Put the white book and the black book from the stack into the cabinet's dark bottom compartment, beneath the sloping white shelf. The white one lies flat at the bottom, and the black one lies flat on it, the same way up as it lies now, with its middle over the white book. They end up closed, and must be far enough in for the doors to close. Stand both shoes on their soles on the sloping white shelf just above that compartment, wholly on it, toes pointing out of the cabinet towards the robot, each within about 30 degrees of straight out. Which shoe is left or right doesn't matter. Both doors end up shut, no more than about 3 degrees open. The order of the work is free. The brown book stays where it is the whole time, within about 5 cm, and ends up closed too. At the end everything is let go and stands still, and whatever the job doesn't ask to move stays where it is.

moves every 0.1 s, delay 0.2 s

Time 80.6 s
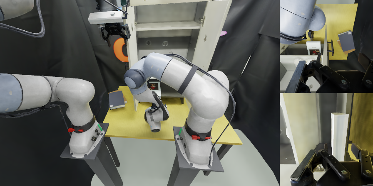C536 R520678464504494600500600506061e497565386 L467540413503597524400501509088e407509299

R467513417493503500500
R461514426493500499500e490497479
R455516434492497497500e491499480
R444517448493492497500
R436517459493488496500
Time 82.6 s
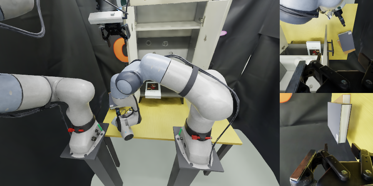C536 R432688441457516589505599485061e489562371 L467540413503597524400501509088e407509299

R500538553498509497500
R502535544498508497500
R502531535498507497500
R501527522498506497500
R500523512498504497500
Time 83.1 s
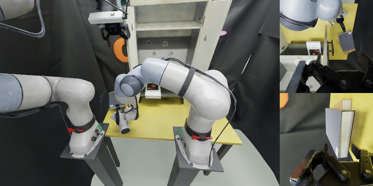C536 R430693458464517592504599484061e492571378 L467540413503597524400501509088e407509299

R500521506498504497500
R501520504498503497500
R502519504497503497500
R502519504497503497500
R501515505498503498500
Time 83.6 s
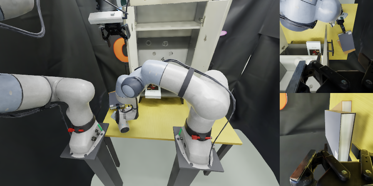C536 R430695461465517592505599484061e493574380 L467540413503597524400501509088e407509299

R498508506
R495502506
R495498505
R496496503
R498496501
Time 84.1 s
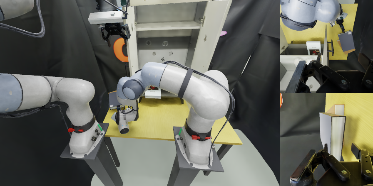C536 R431701461468520593507598481061e494578380 L467540413503597524400501509088e407509299

R500497499
R501498497
R501498498
R501498498
R501498498
R502498498
R502498498
R502498498
R501498498
R501497499
R500497499
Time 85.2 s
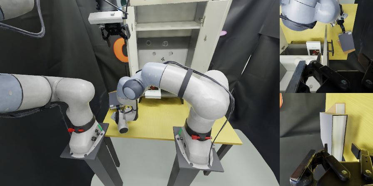C536 R430700462469520593506598481061e494578381 L467540413503597523400501509088e407509299

R500497499
R500498499
R500499500
R499500500
hold
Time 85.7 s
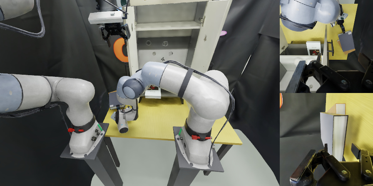C536 R430700462469520593507598481061e494577381 L467540413503597523400501509088e407509299

hold
R498500503501501501500
R497500506501502501500
R494501515501506501500
R490501523501509501500
R486502529501511501500
R484508532501512500500
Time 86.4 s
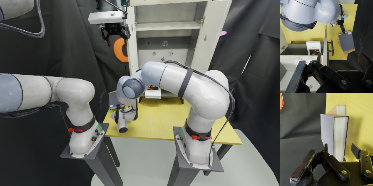C536 R431699463471520594506598481061e494578381 L467540413503597523400501509088e407509299

R488513529500510500500
R493516526500508501500
R497515521500506501500
R500513518500504501500
R501511516
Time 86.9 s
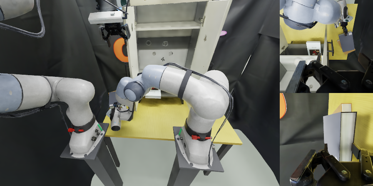C536 R426697469482519597504598482061e496583381 L467540413503597523400501509088e407509299

R502509514
R503509514
R503508513
R501505512501502501460
R496499508503501502460
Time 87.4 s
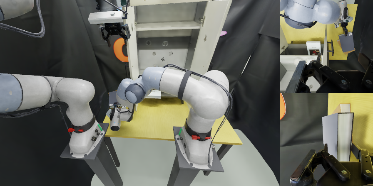C536 R426699471484519597503598481061e497587382 L467540413503597523400500509088e407509299

R491490504506500502460
R488484501509499503460
R489484500509499503460
R489483500510498503460
R489483500509498502460
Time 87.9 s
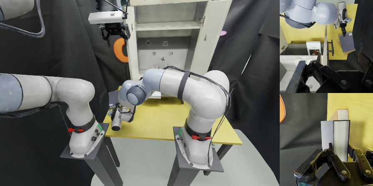C536 R429701473486517597503598483040e498591382 L467540413503597523400500509088e407509299

R489483501507498502490
R488483500506498502490
R488483500506498502490
R488483500506498502490
R488483500506498502490
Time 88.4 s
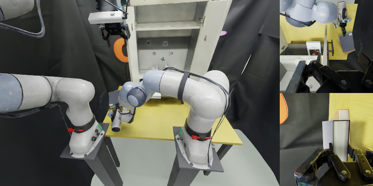C536 R429701473487515598503599485040e499593381 L467540413503597523400500509088e407509299

R489485501505498502490
R491489501503498502490
R495493502
R498497502
R500498502
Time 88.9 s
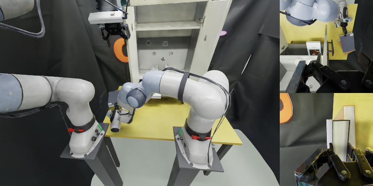C536 R426698473486510598502599490038e498593380 L467540413502597523400500509088e407509299

R500498502
R500498502
hold
hold
hold
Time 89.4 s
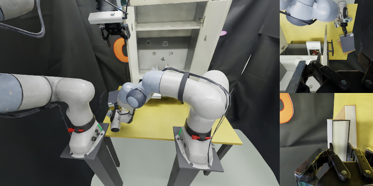C536 R426697473485510598501600491038e498593380 L467540413502597523400500509088e407509299

hold
hold
hold
hold
R501500498
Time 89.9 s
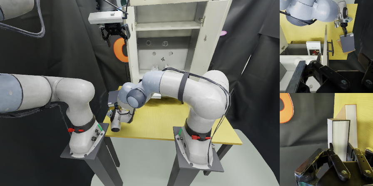C536 R426697473485509598501600491038e498593380 L467540413502597523400500509088e407509299

R502500496500499499490
R504501491500497499490
R506501487500496499490
R509501482499495500490
R510500477499494500490
R511500474499494499490
R512499474499494499490
R510499477499496499490
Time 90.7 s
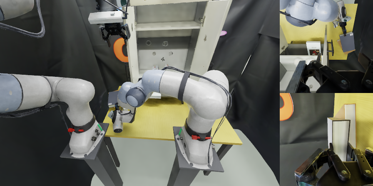C536 R427697471479508597501600492038e497590380 L467540413502597523400500509088e407509299

R509498482499497499490
R507498487
R506498490
R505499492
R505499492
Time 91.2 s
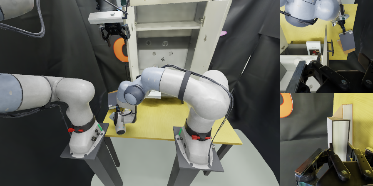C536 R429697466474509596501600491038e495586379 L467540413502597523400500509088e407509299

R505499493
R505500493
R504500494499500499524
R503501495498500499524
R502503497497500498524
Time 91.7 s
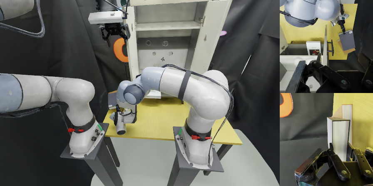C536 R429697465474509596501600491038e495584379 L467540413502597523400500509088e407509299

R502505499495501498518
R502508499493501497506
R501511500491501497500
R502512501491501497500
R503511502492501497500
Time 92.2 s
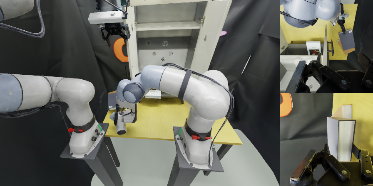C536 R430697464474511596502599490062e494582379 L467540413502597523400500509088e407509299

R504510503494501498500
R504509503495502498500
R503509503496501498500
R503509503496501498500
R501509505496502498500
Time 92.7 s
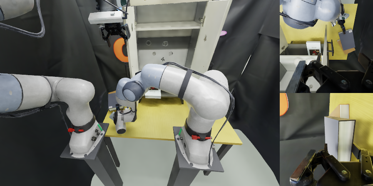C536 R429698463473515595503599485062e494580379 L467540413502597523400500509088e407509299

R499507506497502498500
R494506510497502498500
R490506513498502498500
R486506516499503498500
R484505519499503499500
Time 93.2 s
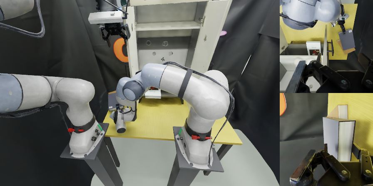C536 R429698464473518595504598483062e494580380 L467540413502597523400500509088e407509299

R485506518500504499500
R488508517500504499500
R493509513500504499500
R496510510500504499500
R498510508500504499500
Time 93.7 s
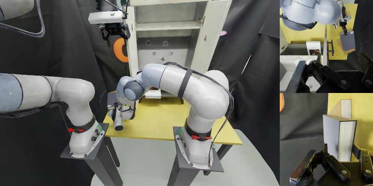C536 R425697468474519595504598481062e495581381 L467540413502597523400500509088e407509299

R499509507500504499500
R499508507500504499500
R499508507500504499500
R498506507501503500500
R495503506
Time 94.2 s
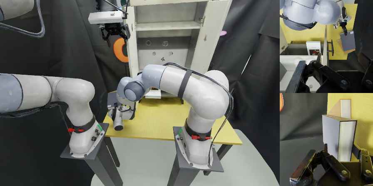C536 R425699468474520595505598481062e496583382 L467540413502597523400500509088e407509299

R493499504
R493496503
R495495501
R497496500
R500498499
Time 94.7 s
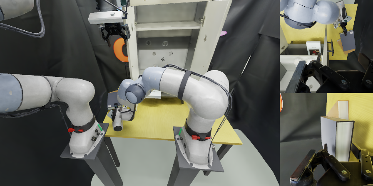C536 R425700470477519595505598482062e497587382 L467540413502597523400500509088e407509299

R501499499
hold
hold
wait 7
R500498499
R500498500
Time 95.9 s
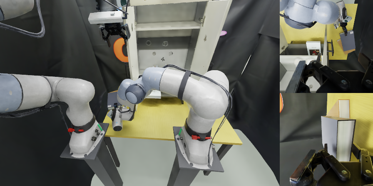C536 R424700470477519595504598482062e497587382 L467540413502597523400500509088e407509299

R499497500
R499499500
R499500500
R499501500500500500500
R499502500
R499502500
R499502500
R499502503500502500500
R498502506
R497502509500503500500
R496502512500503500500
R496503512500503500500
R497506511499503500500
R498508509
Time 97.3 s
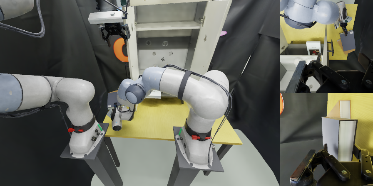C536 R424699471478518596504598482062e497587382 L467540413502597523400500508088e407509299

R498507508
R498507507
R498507506
R498506505
R497503505
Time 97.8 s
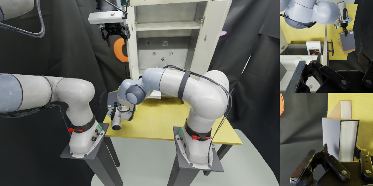C536 R424700472480519596504598482062e498589382 L467540413502597523400500508088e407509299

R496498504502500501460
R495494502503500501460
R496490500506500501460
R498487499508500502460
R498486499509500502460
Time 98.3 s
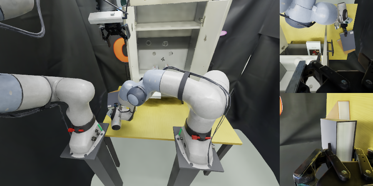C536 R424701474481519596504598482044e499592382 L467540413502597523400500508088e407509299

R498485499509499502460
R498487499507499502460
R498488499505499502490
R498489499504499502490
R498489499504499502490
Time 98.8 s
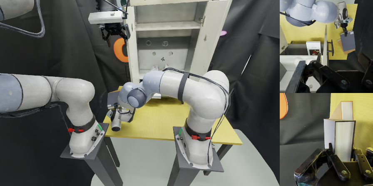C536 R424700474482514597503599487041e499594381 L467540413502597523400500508088e407509299

R498489499504499502490
R498489499504499502490
R498491499503498502490
R498494499502498501490
R499496499
R500498499
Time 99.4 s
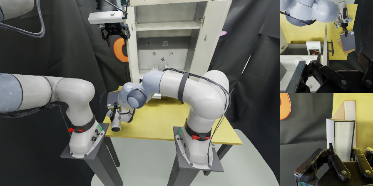C536 R424698474482511598502599490039e499594380 L467540413502597523400500508088e407509299

R500498499
R500498499
R499497499
R499497499
R499497499
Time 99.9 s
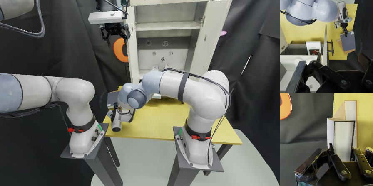C536 R424698474481510598502600491038e498594380 L467540413502597523400500508088e407509299

R499497499
R498498500
R498498500
R498499500
R498499501
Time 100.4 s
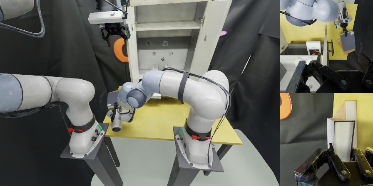C536 R424698473480510598502599490038e498593380 L467540413502597523400500508088e407509299

R498499501
R498494501503500501490
R498489501506499502490
R500485492509496502490
R501480484511492503490
R505482468510486502490
R508484456507481501490
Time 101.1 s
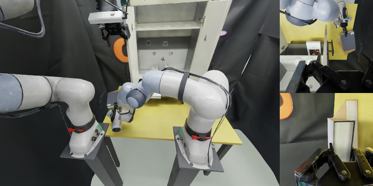C536 R424697472479508597501600492038e497592379 L467540413502597523400500508088e407509299

R514485448505483500490
R519483444504486500490
R525481442504492500490
R527480441503495500490
R533481445503499500490
